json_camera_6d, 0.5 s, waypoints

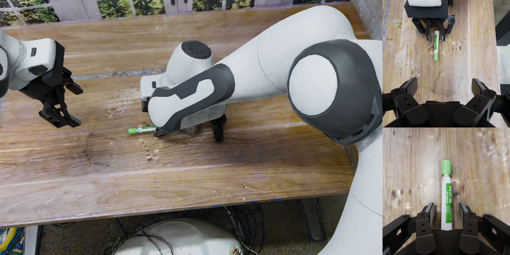R -99 -5 1002, -34 51 79, -11 -86 50, 40. L -269 -48 807, 42 41 81, 12 86 -49, 85. Camera 892, 0 -50 -87
{"right": {"position": [-0.099, -0.005, 1.002], "rotation": [-0.935, -0.083, -0.346, -0.110, -0.858, 0.501], "gripper": 0.040}, "left": {"position": [-0.269, -0.048, 0.807], "rotation": [0.899, -0.301, -0.317, 0.116, 0.863, -0.492], "gripper": 0.085}}

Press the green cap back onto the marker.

{"right": {"position": [-0.099, -0.035, 0.950], "rotation": [-0.935, -0.082, -0.346, -0.109, -0.860, 0.499], "gripper": 0.041}, "left": {"position": [-0.269, -0.048, 0.807], "rotation": [0.900, -0.301, -0.315, 0.115, 0.862, -0.494], "gripper": 0.085}}
